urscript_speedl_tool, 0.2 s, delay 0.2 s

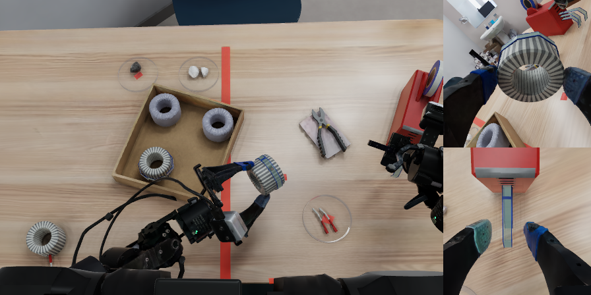R 329 778 314, 20 86 47, 92 0 -39, 31. L 41 730 247, 83 1 56, 41 66 -63, 62. Camera 865, -3 92 39, 100 3 0

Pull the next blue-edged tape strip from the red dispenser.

speedl(in_tool([-0.037, -0.001, 0.054, 0.00, -0.02, 0.01]), a=5) # right
rq_move(172) # right
speedl(in_tool([0.000, 0.000, 0.000, 0.00, 0.00, 0.00]), a=5) # left
rq_move(128) # left
